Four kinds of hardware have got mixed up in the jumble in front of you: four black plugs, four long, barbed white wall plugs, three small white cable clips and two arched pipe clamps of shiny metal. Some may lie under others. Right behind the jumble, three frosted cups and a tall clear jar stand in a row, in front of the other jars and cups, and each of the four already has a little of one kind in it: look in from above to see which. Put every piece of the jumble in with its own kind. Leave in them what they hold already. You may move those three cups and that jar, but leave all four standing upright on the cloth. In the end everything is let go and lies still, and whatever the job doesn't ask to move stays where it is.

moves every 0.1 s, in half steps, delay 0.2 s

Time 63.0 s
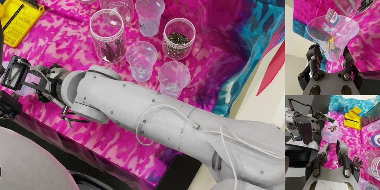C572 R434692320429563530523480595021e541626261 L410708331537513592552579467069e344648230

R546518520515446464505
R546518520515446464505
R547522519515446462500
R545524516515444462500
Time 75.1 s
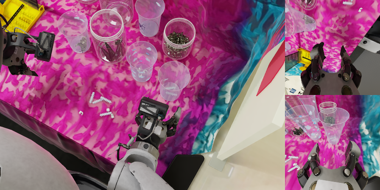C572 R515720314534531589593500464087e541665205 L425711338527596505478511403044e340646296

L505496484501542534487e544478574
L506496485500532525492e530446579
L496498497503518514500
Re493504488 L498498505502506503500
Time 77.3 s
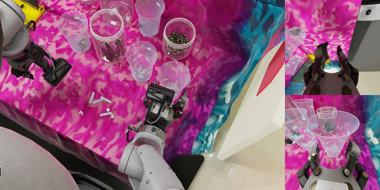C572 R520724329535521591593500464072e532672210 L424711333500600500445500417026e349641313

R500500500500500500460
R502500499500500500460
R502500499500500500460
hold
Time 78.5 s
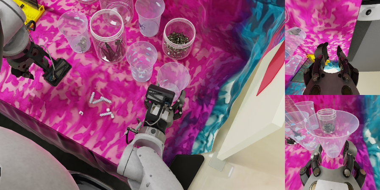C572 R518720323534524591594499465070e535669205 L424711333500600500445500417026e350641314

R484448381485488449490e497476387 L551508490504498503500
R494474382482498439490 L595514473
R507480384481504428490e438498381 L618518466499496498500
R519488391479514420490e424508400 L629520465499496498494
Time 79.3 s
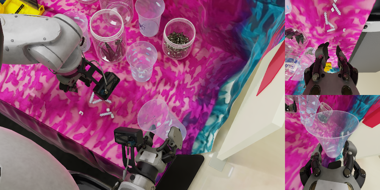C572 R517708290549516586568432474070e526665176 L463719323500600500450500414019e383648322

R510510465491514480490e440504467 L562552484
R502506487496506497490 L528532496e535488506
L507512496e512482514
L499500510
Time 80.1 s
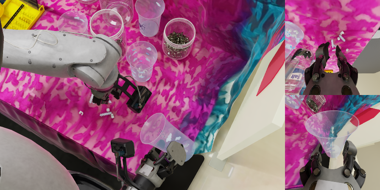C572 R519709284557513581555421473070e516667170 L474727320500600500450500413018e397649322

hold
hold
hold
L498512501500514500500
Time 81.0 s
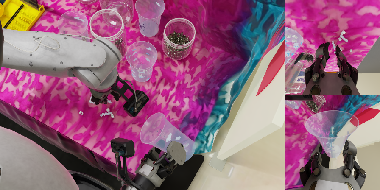C572 R519709284557513581555421473070e516667170 L473733320501600500440500420018e397648323

L500516500
L501508497
L501504497500502500482
L501502497500502500482
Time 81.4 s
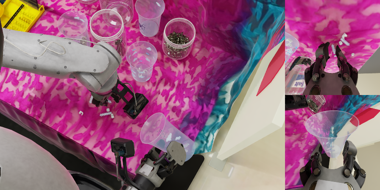C572 R519709284557513581555421473070e516667170 L473737321500600500440500420013e399647323

L500502496498502501493
L500500496498502501494
L501500497500500500494
L499500498500500500494
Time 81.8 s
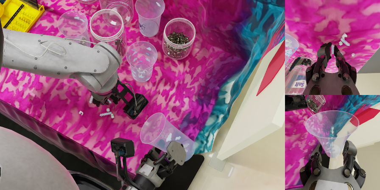C572 R519709284557513581555421473070e516667170 L473737321500600500439500421007e399647323

L499490498
L500480500
L501464502e499474519
L503454505e497466524
L501452506
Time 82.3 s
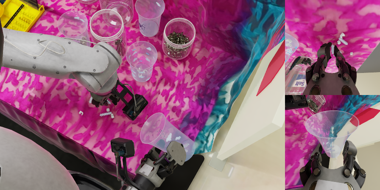C572 R519709284557513581555421473070e516667170 L473732320500600499439499421007e398645325

L500454504
L502472503
L505488504e502486508
Le503490505
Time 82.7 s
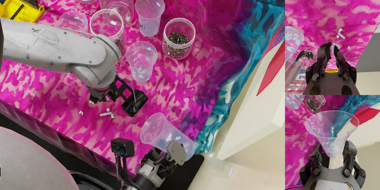C572 R519709284557513581555421473070e516667170 L473725320500600500439500421007e398641328

hold
hold
hold
L509468491491494491494
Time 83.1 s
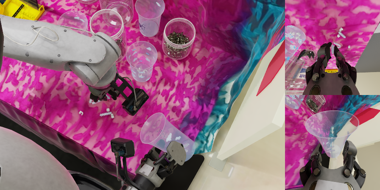C572 R519709284557513581555421473070e516667170 L473724319500600498440499420007e396639329

L515438482482488485494
L529402477473482476494
L535382469467478473494e454460521
L546382459465476469494e459468516
L550392447465476467494
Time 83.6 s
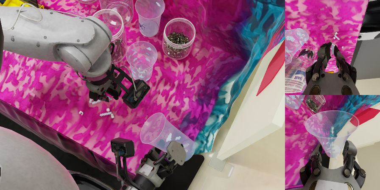C572 R519709284557513581555421473070e516667170 L477708313515597481449491415007e391636330

L560424423465478469494
L570450408466478471494
L571492417476486481494
L567522435485494490494
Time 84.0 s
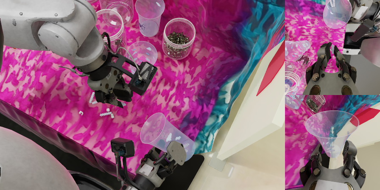C572 R519709284557513581555421473070e516667170 L492691297543582462462478410007e388637330

L559542458494498497494e552544474
L545548470e547538474
L533536482
L523526487
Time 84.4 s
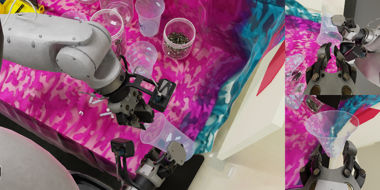C572 R519709284557513581555421473070e516667170 L503698289546579459463475411007e395644326

L510518494
L504510495
L502504499500500500514
L499502498500500500513
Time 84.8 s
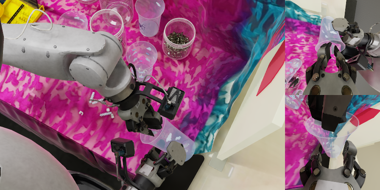C572 R519709284557513581555421473070e516667170 L506701288546579459463475411007e398646324

L499502498500500500509
hold
hold
hold
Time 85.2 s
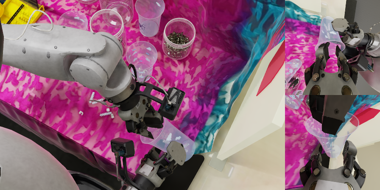C572 R519709284557513581555421473070e516667170 L506701288546579459463475411018e398646324

hold
hold
hold
hold
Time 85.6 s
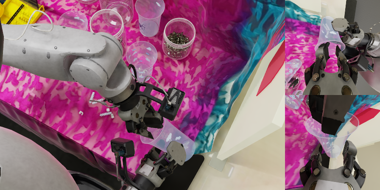C572 R519709284557513581555421473070e516667170 L506701288546579459463475411018e397645325

hold
L486482508
L472464516
L450456537509516500500
L434460550516534500500
L434488562526548502500
L439512564532558500500
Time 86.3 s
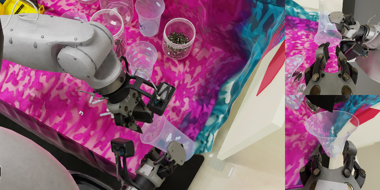C572 R519709284557513581555421473070e516667170 L494694294537582458447482417018e393640328

L438528562534560504500e500476512
L439528564532560505500e499478510
L442528560531560503500
L441530563533560502500
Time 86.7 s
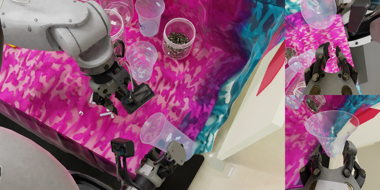C572 R519709284557513581555421473070e516667170 L482699305520591464418495443018e392631332

L437542563534562504500e544322537
L425554576541570507500e544360521
L419584577542576509500e534434504
L425606567540572510500e530488497
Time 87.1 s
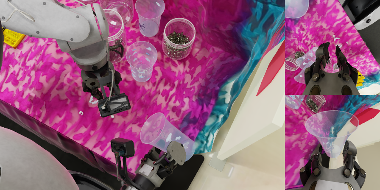C572 R519709284557513581555421473070e516667170 L471709317507598482401505487018e396615337

L445602545529556507500
L461584524519540505500
L482542512511518503500
L493512499e517490497
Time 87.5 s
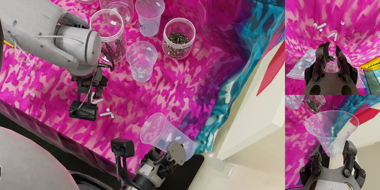C572 R519709284557513581555421473070e516667170 L461726325501600500403501523018e401611337

Le513486499
L500498504
hold
hold
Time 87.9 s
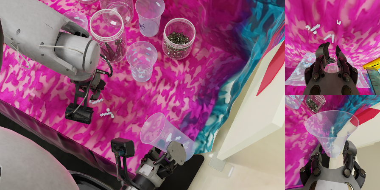C572 R519709284557513581555421473070e516667170 L461727325500600500403500523018e404611336

hold
L503512501
L502524499
L496536497e528502493
L496540500e535500492
L494532506
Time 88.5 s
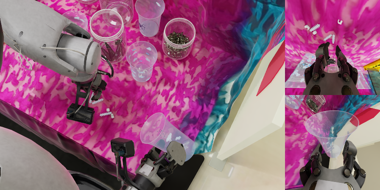C572 R519709284557513581555421473070e516667170 L461732325501600500403501523018e406612335

L497526504500502500500
L499518498
L497510499e519494494
L499504498498500501482e518490495
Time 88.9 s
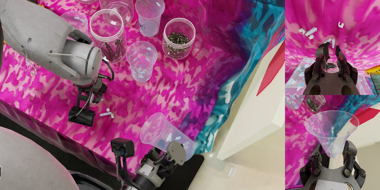C572 R519709284557513581555421473070e516667170 L461736326501600500403500524018e410613334

L497500504501500502482
L498500505501500502493
L498502501501500502495
L498502501500500500495
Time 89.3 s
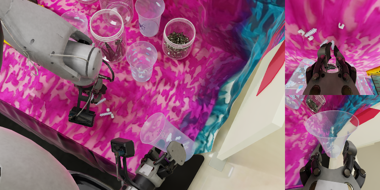C572 R519709284557513581555421473070e516667170 L461737325500600500403500524006e411612334

L498500501500500500495
L497490499
L498482501
L501466502
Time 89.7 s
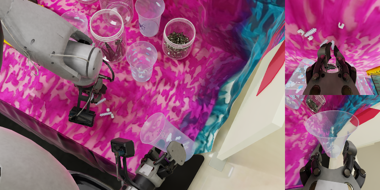C572 R519709284557513581555421473070e516667170 L461736325500600500403500524006e411611334

L503454501
L505450502e503450501
L505452502e508448498
L502472503
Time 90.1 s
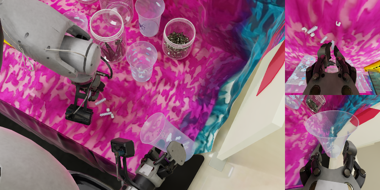C572 R519709284557513581555421473070e516667170 L461727325500600499403500524006e410605335

L503492501
hold
hold
hold
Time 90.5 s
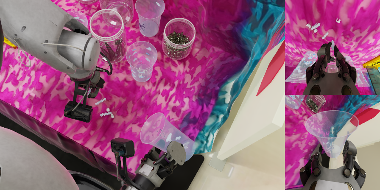C572 R519709284557513581555421473070e516667170 L461725325499600499402500522006e410601335

hold
L506482494496482500495
L512464489494466501495
L523444485491450500495
L528432480488440500495e492462498
L530426481488438500495e497450495
L528426484490438503495
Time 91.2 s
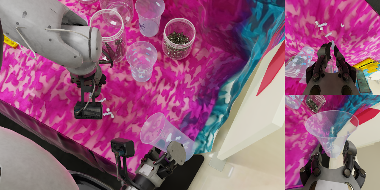C572 R519709284557513581555421473070e516667170 L464716321500600492401499488006e408598335

L531430478489436501495
L535434476489436501495
L538440470489438501495
L544446464489438501495
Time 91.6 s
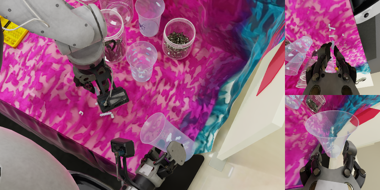C572 R519709284557513581555421473070e516667170 L470701316504598483422492438006e408589334

L550456454489438501495
L555464447489438501495e507508501
L562474435487440501495e515526503
L569482427484440500495
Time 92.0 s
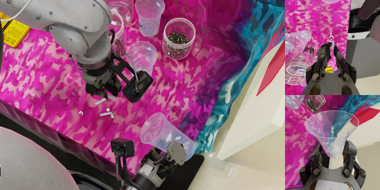C572 R519709284557513581555421473070e516667170 L479693309510597480454487412006e410586332

L571506435489460501495
L571528447494478501495
L561540461497490499495
L551542472e543554487
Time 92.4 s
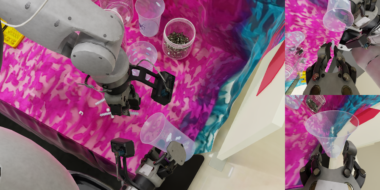C572 R519709284557513581555421473070e516667170 L495695295517596477485480403006e418594331

L534534483e529546491
L522524486
L513512495
L508506498
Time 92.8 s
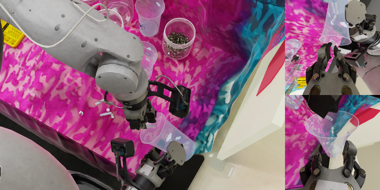C572 R519709284557513581555421473070e516667170 L501701292517596477485479403006e425600329

L504502500500500500514
L503500501500500500513
L503500501500500500510
hold
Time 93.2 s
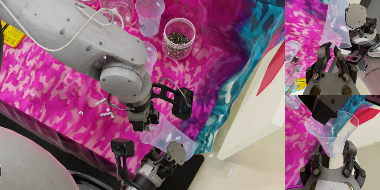C572 R519709284557513581555421473070e516667170 L502702292517596477486479403017e426601328

hold
hold
hold
hold
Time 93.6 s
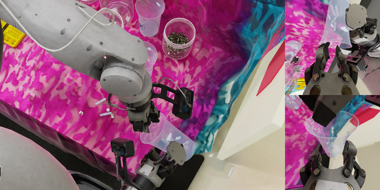C572 R519709284557513581555421473070e516667170 L502702292517596477486479403018e426601328

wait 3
L485480506
L470462512
L455458530503524498500
L443462541507548496500
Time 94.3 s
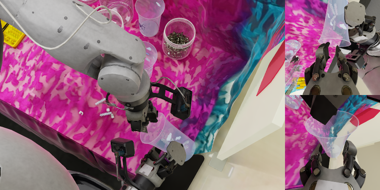C572 R519709284557513581555421473070e516667170 L498697293517596476481479404018e422598330

L447488545510560494500
L458510539512566493500e478504510
L462522535513568495500e486518508
L467522532510568494500
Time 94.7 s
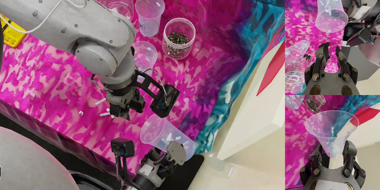C572 R519709284557513581555421473070e516667170 L489695300510597477444486418018e416594332

L469522531510568494500
L464524534511568496500
L465526531510568497500
L466528530509570495500
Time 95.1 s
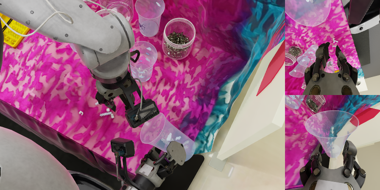C572 R519709284557513581555421473070e516667170 L482699306503598481410495458018e414597333

L470530528509570495500
L468534525509568495500
L465544524509570495500
L460552527510572497500
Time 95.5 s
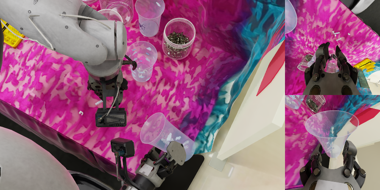C572 R519709284557513581555421473070e516667170 L476705312500599489400501509018e412601334

L463574528511576496505e540474485
L460590527512576498505e553482480
L461578529513560502500
L472562520507544501500
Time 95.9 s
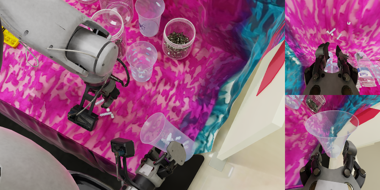C572 R519709284557513581555421473070e516667170 L471719317501600497419503559022e415600333

L486534508503522501500
L489512504
hold
hold
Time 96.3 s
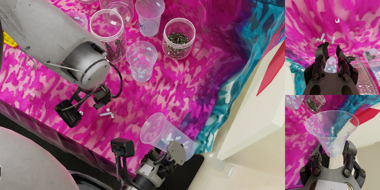C572 R519709284557513581555421473070e516667170 L467727320500600500432500573022e420602331

hold
L498514501
L498526501
L497536499
L499538498500502500500
L499532498
